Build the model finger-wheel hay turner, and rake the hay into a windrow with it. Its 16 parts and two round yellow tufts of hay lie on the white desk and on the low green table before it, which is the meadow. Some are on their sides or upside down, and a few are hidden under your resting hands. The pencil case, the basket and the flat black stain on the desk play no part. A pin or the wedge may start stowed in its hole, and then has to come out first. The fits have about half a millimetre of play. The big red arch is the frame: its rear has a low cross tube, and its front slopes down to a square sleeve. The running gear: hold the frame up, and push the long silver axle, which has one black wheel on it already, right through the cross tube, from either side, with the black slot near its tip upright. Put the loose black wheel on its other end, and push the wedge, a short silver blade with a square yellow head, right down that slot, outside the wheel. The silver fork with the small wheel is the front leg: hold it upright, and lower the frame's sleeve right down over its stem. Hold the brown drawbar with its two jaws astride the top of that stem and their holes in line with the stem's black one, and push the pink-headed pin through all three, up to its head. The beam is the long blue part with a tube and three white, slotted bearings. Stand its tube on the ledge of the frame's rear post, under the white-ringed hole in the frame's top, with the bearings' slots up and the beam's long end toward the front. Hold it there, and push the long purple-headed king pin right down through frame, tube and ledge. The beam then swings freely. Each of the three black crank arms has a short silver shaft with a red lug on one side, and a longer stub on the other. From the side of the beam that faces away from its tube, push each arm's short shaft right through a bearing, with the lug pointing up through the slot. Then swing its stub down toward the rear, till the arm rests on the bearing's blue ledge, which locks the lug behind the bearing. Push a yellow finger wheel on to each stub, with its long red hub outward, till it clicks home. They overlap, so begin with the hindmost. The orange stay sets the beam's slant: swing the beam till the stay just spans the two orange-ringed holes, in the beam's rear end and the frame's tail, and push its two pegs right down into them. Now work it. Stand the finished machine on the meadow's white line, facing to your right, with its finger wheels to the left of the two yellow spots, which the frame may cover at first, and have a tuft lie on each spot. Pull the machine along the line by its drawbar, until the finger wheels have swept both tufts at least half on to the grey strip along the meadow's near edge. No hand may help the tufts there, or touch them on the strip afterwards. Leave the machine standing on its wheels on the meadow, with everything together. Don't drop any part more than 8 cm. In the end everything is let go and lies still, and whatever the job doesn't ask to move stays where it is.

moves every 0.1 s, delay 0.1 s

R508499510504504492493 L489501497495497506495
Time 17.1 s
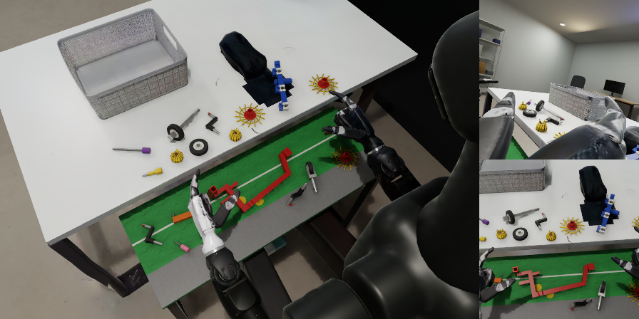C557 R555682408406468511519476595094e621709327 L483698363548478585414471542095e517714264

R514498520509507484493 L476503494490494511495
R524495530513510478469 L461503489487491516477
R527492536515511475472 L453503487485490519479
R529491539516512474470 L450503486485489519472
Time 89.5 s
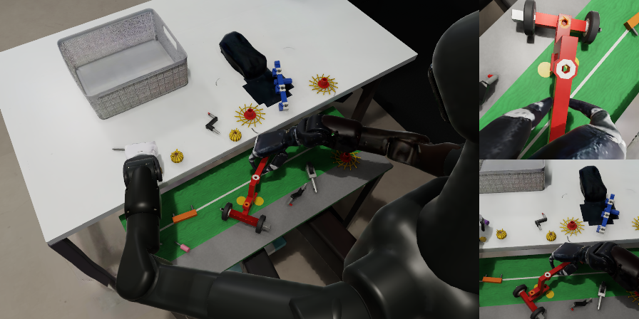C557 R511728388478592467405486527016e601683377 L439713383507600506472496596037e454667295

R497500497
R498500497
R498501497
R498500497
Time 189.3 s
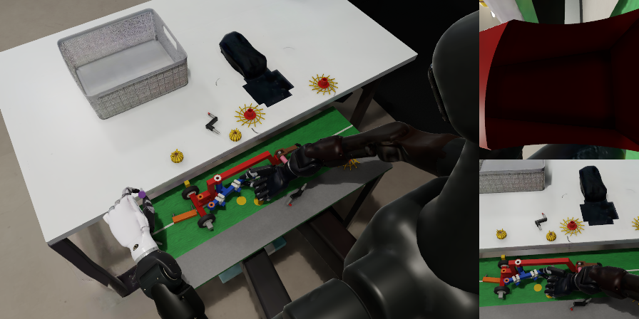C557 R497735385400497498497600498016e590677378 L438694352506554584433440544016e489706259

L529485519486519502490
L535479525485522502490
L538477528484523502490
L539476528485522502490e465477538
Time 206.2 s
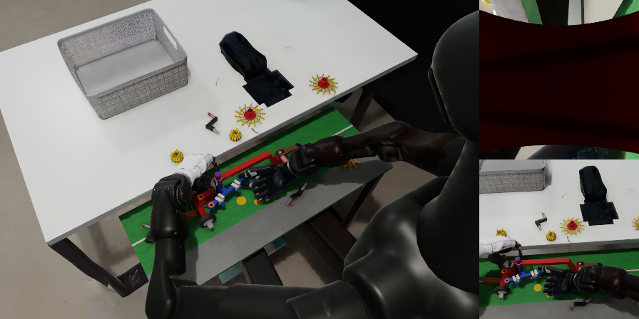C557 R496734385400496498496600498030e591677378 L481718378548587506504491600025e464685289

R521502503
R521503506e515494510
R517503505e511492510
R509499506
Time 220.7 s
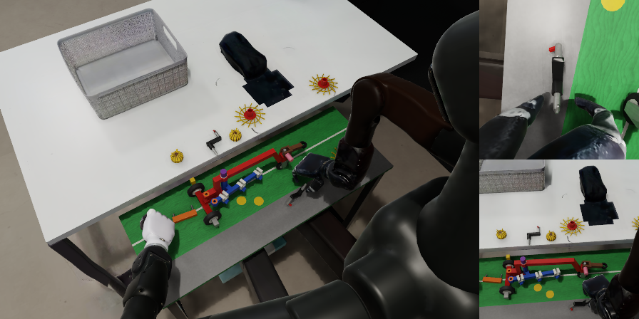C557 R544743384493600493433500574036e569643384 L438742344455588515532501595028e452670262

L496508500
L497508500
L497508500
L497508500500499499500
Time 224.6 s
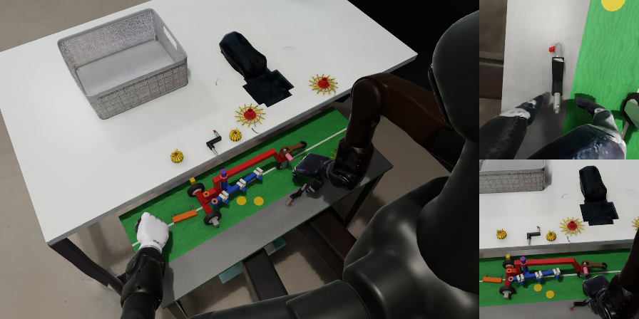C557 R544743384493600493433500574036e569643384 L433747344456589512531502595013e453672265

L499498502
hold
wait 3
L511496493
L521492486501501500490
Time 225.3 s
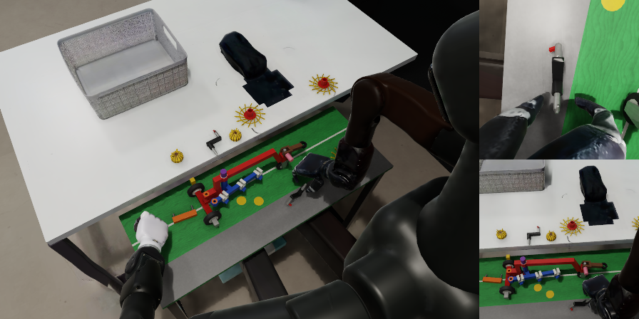C557 R544743384493600493433500574036e569643384 L434745345455588514531501595013e453671263

L539490478500503500490
L551491472498503501490
L563491477499505500490
L567494482499505499490e514515475
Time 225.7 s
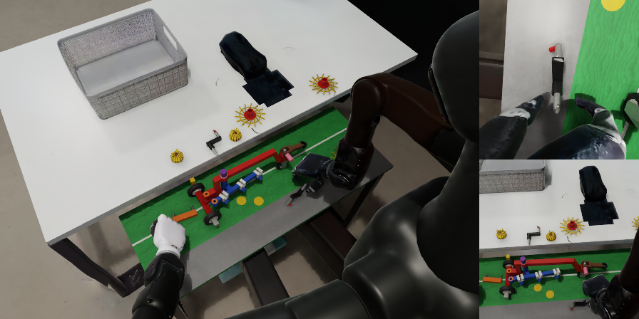C557 R544743384493600493433500574036e569643384 L448740339454587516534500594013e453670256

L569496488499505499490e520526481
L571498492500504498490
L573500498500505497490
L571500504500505498490
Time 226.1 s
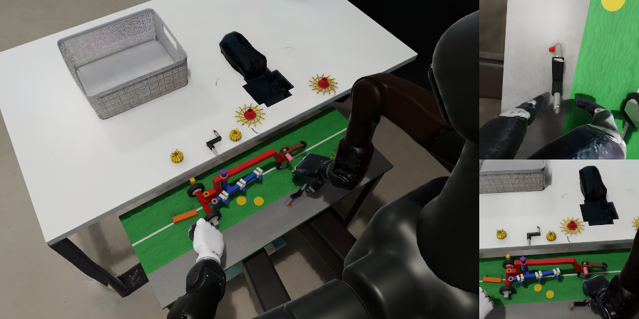C557 R544743384493600493433500574036e569643384 L477737336454587519541501591013e461680252

L571503510500505499490e540548509
L571505515501506498490e547551512
L568512520501505497490
L562515526500504498490
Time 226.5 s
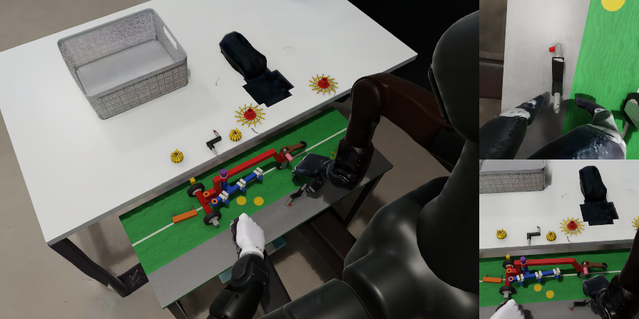C557 R544743384493600493433500574036e569643384 L502738342455586524547500588013e474695258

L545518529499504499490
L533517533501504500490
L515516528
L508515522500502500490
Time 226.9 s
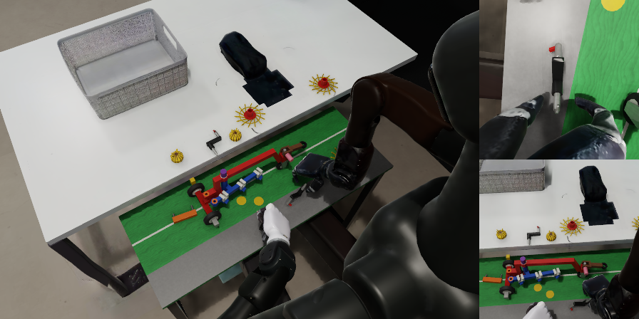C557 R544743384493600493433500574037e569643384 L515746352457587525550500586013e485704268

L503514512
L500514504
L501513499e509504496
L502511499e509505495
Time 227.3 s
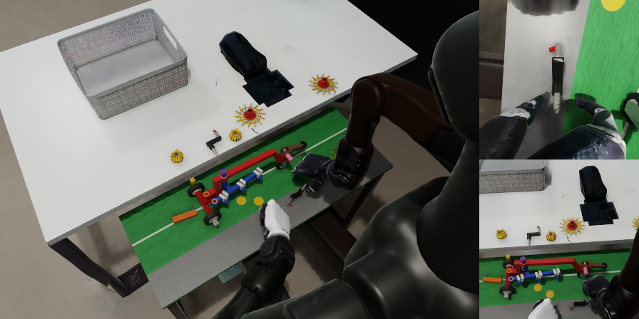C557 R544743384493600493433500574037e569643384 L516750356457586526552500585013e487705271

L502508498
L501505497
L501501498
L501501499
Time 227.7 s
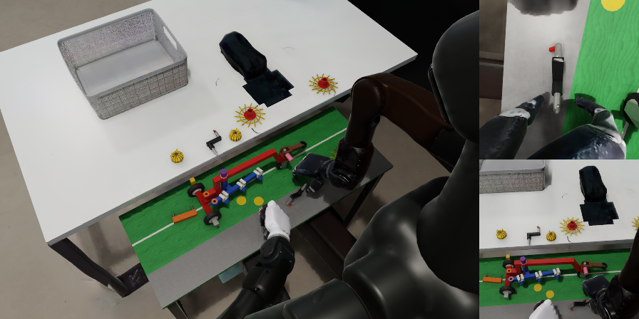C557 R544743384493600493433500574037e569643384 L516752356457587526552500585013e488706271

hold
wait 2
L500501499500500500520
L500500499500500500520
L500500500500500500512
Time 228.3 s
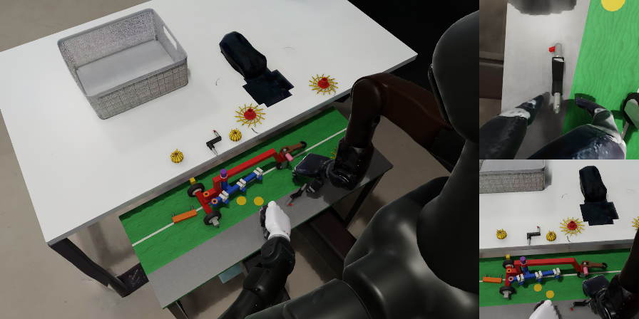C557 R544743384493600493433500574037e569643384 L516752356457587526552500585018e489706270

L499500500500500501505
hold
hold
hold
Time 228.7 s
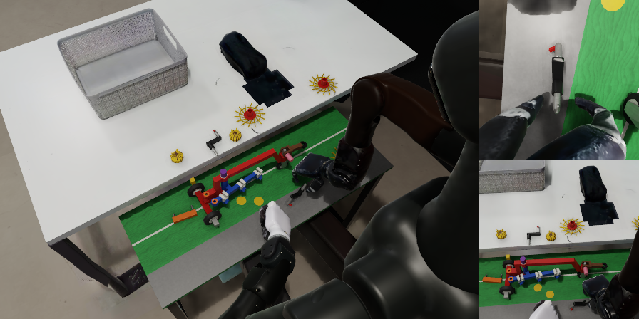C557 R544743384493600493433500574037e569643384 L516752356457586526552500585023e489706270

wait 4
L505489497
L510479494
L508459496501497494500
L502447498500495488500
L487440505500491482505
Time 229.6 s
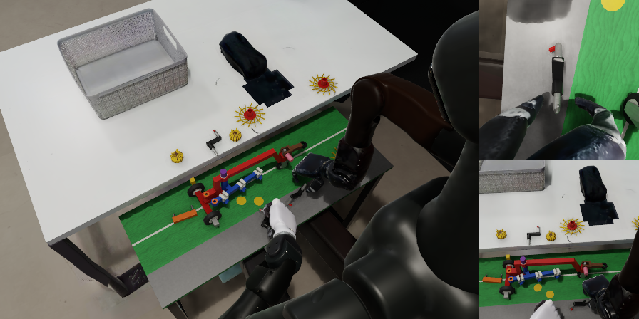C557 R544743384493600493433500574037e569643384 L520739353463590522548498588023e487705271

L473440511500488479505
L461447517501485478508
L457455518501484477508
L453466518500484477509
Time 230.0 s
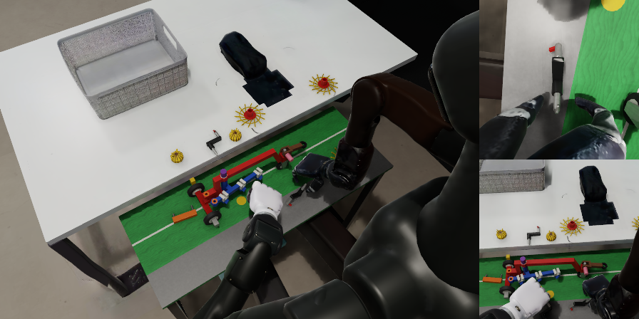C557 R544743384493600493433500574037e569643384 L511722356490598515533489594028e480701273

L452472519499484477507e485489503
L452479520499483476508e492494504
L453484520499483475507
L456491519498483475507
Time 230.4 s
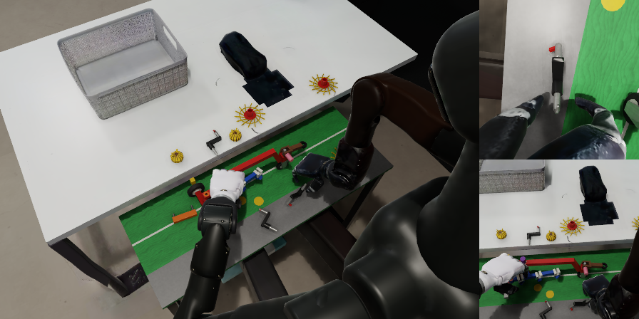C557 R544743384493600493433500574037e569643384 L495713362522597513507485599035e474697275

L455494520498483476505
L460500521498484475500
L463506522498484475500
L477516523499485476500e514508520
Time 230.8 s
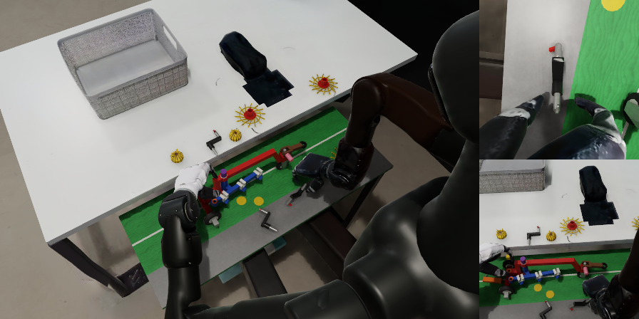C557 R544743384493600493433500574037e569643384 L479712369552584517481492598037e473695278

L488523522499487478500e520511521
L506522517500493486500
L514519511500497495500
L511509506
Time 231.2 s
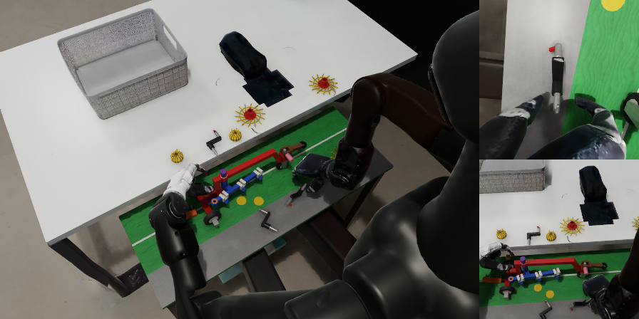C557 R544743384493600493433500574037e569643384 L476720377567570525466500594037e478699284

L505504502
hold
hold
hold
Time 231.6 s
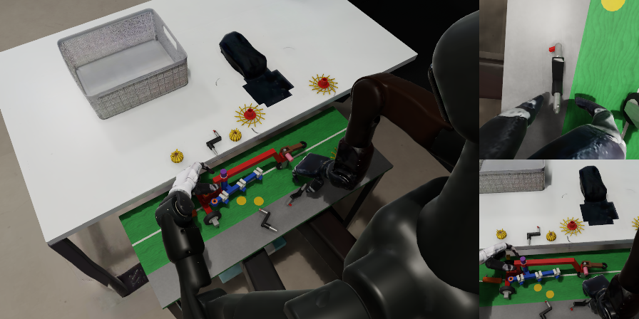C557 R544743384493600493433500574037e569643384 L479721378568569525466499594037e480700286

L505506502
L510511503
L510510502
L510509502
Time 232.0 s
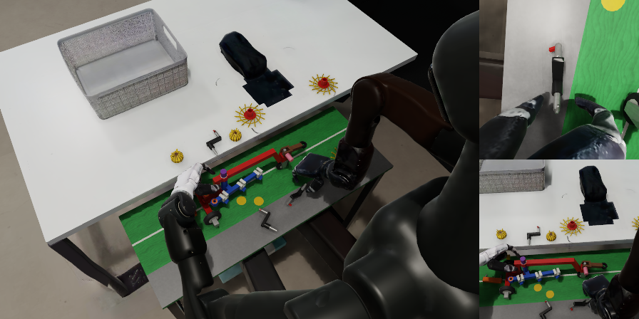C557 R544743384493600493433500574037e569643384 L480724379567570525465499594037e481700286

L508507503
L509507503
L508506503
L505504502
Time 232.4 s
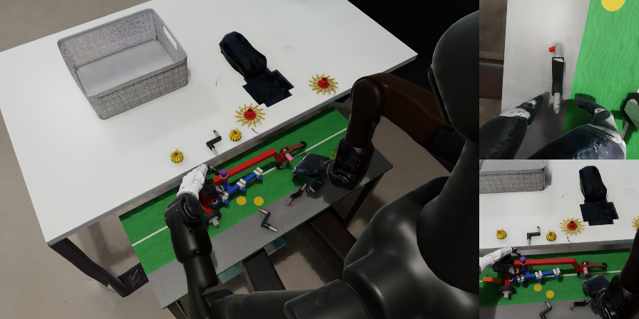C557 R544743384493600493433500574037e569643384 L483726380567570525465499594037e484702286

L505504502
L505505502
L507506502
L505504501500501500460
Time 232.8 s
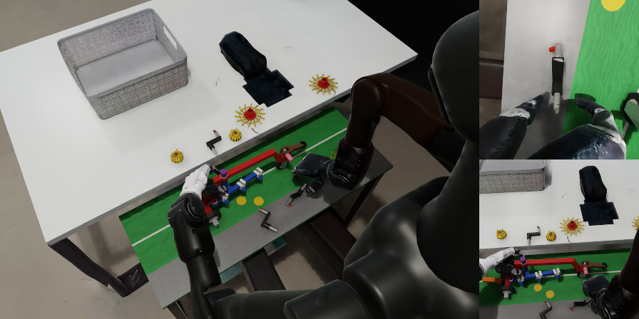C557 R544743384493600493433500574037e569643384 L484728380567570525465499594037e485702287

L503501500500501500460
L501500500500500500484
L501500500500500500484
L501500500500500500484
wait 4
L500500500500497500490
L500500500500494500490
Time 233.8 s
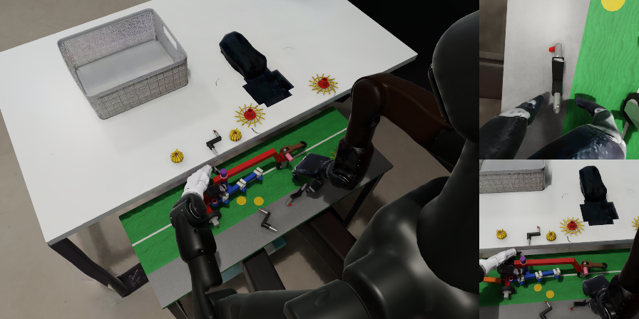C557 R544743384493600493433500574037e569643384 L485729380567570525465499594019e486703287

L501500500500492500490
L501500500500492499490
L500500499500495499490
Le507503500
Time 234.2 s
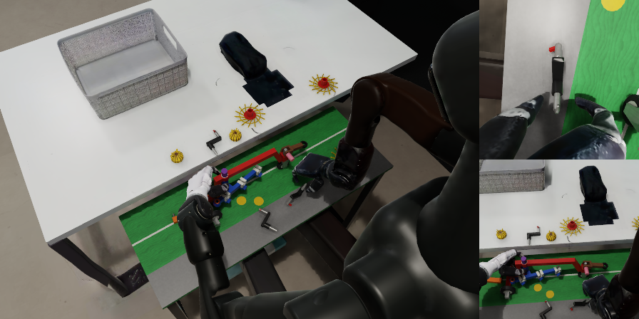C557 R544743384493600493433500574037e569643384 L486729381564570531457499590019e489705286

Le505502501
hold
hold
hold
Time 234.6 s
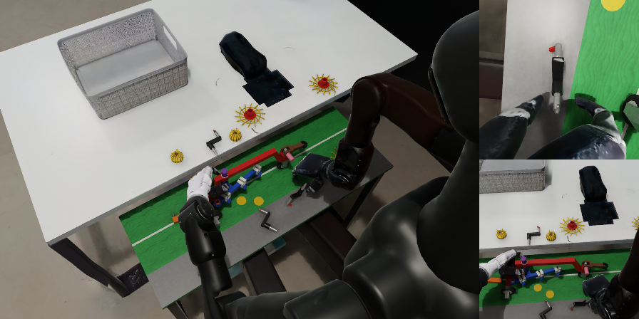C557 R544743384493600493433500574037e569643384 L486729381564570532455499590019e491705286

R500505499
R500510499500501500500
R501512499
R501511498
R501508498
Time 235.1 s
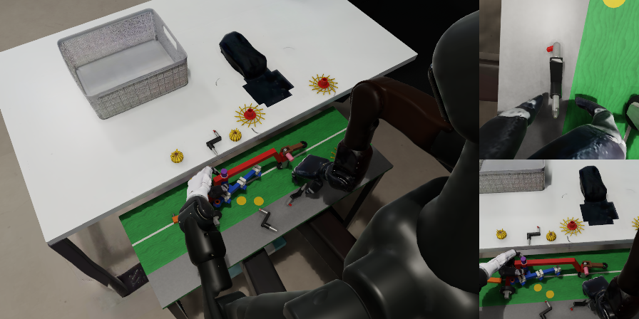C557 R544745384493600494434500575037e569646384 L486729381564570532455499590019e491705286

R500507498
R500508498
R500509498e506510501
R500506498e506508502
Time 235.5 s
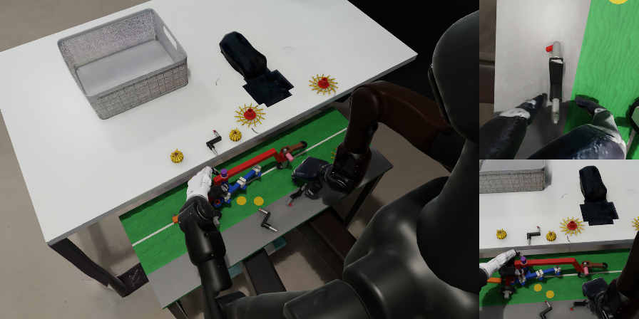C557 R544748384493600494433500575037e570648383 L486729380564570532455499590019e491705286

R502504499499501500461
R503502501500501500461
R502500501500501500491
R501500501500501500491
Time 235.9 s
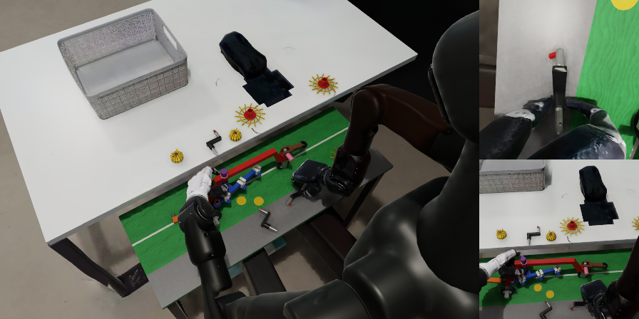C557 R543749382493599493433500574013e571650383 L486729380564570532455499590019e491705286

R501500502500500500491
hold
hold
hold
hold
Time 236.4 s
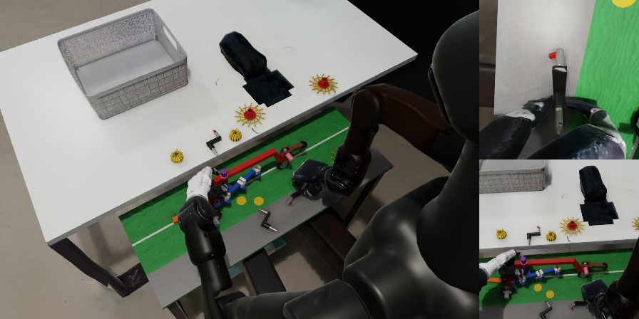C557 R544749383493599493433500575013e571650383 L486729380564570532455499590019e491705286

hold
R500493499
R500485500
R499480501
R498478504
R498485504
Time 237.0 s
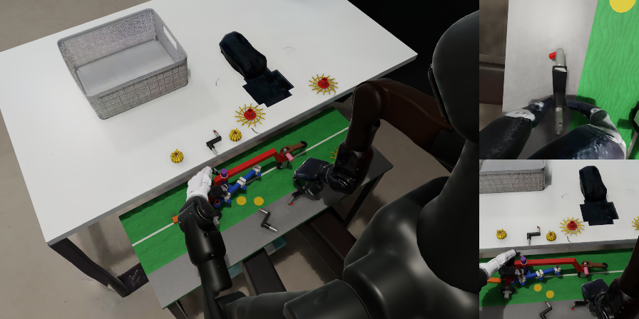C557 R544744382493599492433501575013e571646384 L486729380564570532455499590019e491705286

R498492504
R499497503
R499498501
R499499501
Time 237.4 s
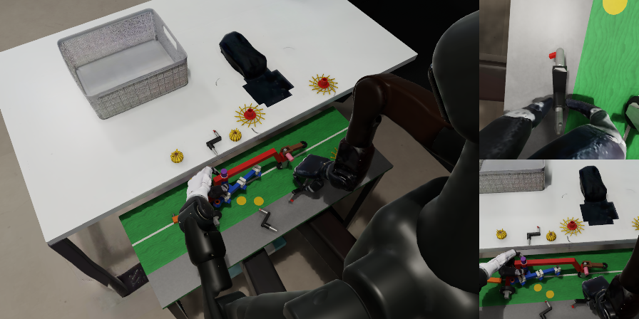C557 R544742383493599493433500574013e571644385 L486729380564570532455499590019e491705286

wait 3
R496499497494506500491
R493498494487511501491
R489496491482515502491
R489495492479518502491
R487494491477519503491
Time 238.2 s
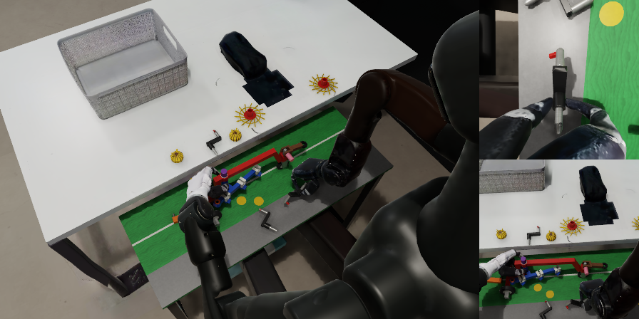C557 R540742377488595470449521583013e573641387 L486729380564570532455499590019e491705286

R488495492477520503491e509493507
R488496492477520502491e509497506
R485495489477518503491
R485495488476518504491
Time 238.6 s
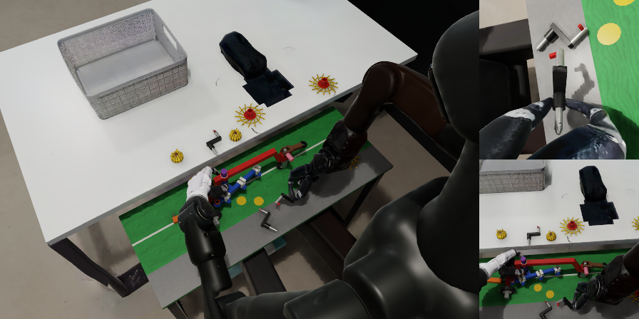C557 R534739372476581447469545584013e576640389 L486729380564570532455499590019e491705286

R490498488476519503491
R490499489476520503491
R489499488475519503491e509513501
R489500488475519503491e507515500
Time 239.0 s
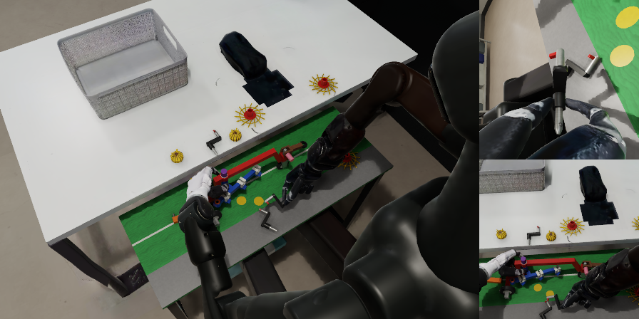C557 R527736365453554430489575565013e582644391 L486729380564570532455499590019e491705286

R486499487477518504491
R485498485477519505491
R489501485476520504491
R490502486476520505491
